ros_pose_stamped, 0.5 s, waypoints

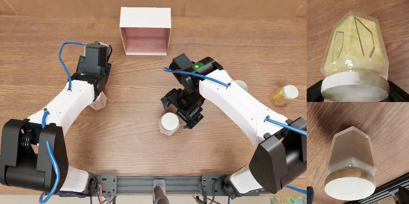R 228 -56 121, -27 23 -94, -73 -69 4, 88. L 433 255 112, 64 33 -70, -5 -89 -46, 64. Camera 63 35 791, 31 -2 -95, 0 -100 2
right_pose: {position: {x: 0.2285, y: -0.0563, z: 0.1212}, orientation: {x: -0.902, y: 0.392, z: 0.172, w: 0.052}}
right_gripper: {position: 0.0881}
left_pose: {position: {x: 0.4331, y: 0.2551, z: 0.1123}, orientation: {x: -0.916, y: 0.102, z: -0.323, w: 0.216}}
left_gripper: {position: 0.0642}

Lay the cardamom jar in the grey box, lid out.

right_pose: {position: {x: 0.2291, y: -0.0479, z: 0.1268}, orientation: {x: -0.908, y: 0.362, z: 0.195, w: 0.079}}
right_gripper: {position: 0.0888}
left_pose: {position: {x: 0.4224, y: 0.1797, z: 0.1222}, orientation: {x: -0.857, y: -0.079, z: -0.474, w: 0.183}}
left_gripper: {position: 0.0231}
